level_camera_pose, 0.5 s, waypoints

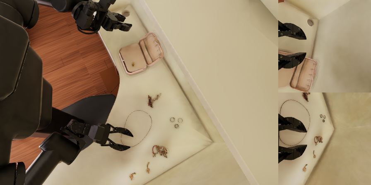R -47 811 13, 84 50 -22, -25 0 -97, 42. L -63 712 564, 56 70 44, 62 0 -78, 44. Camera 876, 0 96 28, 100 0 0
R488703253584550478475500403042 L484678391556570544562500422044

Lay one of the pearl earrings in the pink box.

R488707220566550443435500424043 L484678391556570544562500421044
